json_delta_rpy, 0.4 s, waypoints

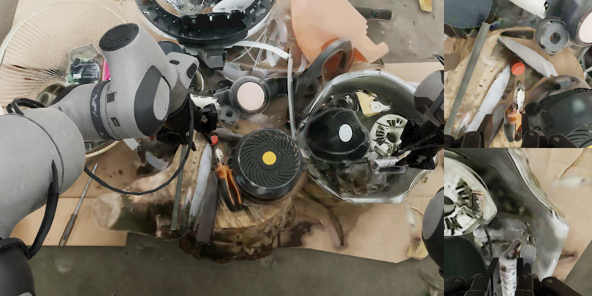R 546 -426 -56, -25 31 -92, -96 -24 18, 22. L 486 63 111, -18 -35 -92, 43 -87 25, 35. Camera 196 -17 1104, 27 3 -96, 11 -99 0

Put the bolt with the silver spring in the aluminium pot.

{"right": {"position": {"x": 10.1, "y": -0.4, "z": -24.6}, "rotation": {"roll": 0.8, "pitch": -0.4, "yaw": 0.0}, "grip": 0.00}, "left": {"position": {"x": 7.6, "y": -11.7, "z": -14.7}, "rotation": {"roll": -0.2, "pitch": -0.1, "yaw": 0.3}, "grip": 0.40}}
